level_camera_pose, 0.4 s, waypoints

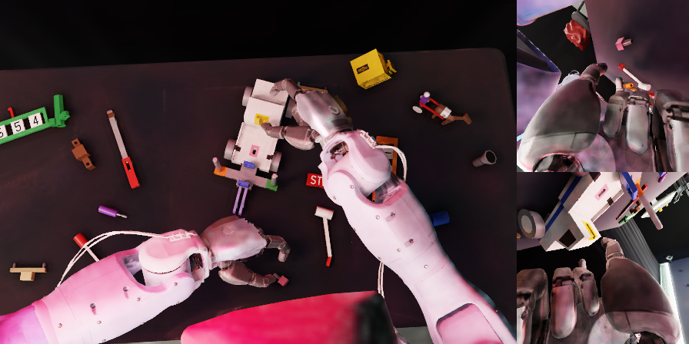R 30 829 293, -66 70 26, -27 10 -96, 55, tips -58 -56 201, -54 -122 203, -28 -75 101, -8 -76 93, 11 -84 84. L 33 871 -3, 58 72 -38, 45 11 89, 30, tips -49 76 196, -47 114 194, -28 79 96, -7 80 91, 12 87 82. Camera 946, 0 98 20, 100 0 0
R507707323434570526473510404055t500500500i500500500m500500500r500500500l500500500 L508718249558572462545511589030t500500500i500500500m500500500r500500500l500500500

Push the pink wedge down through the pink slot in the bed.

R507707323434570526473510404057 L511725244542585468560500580032t500501500i500499500
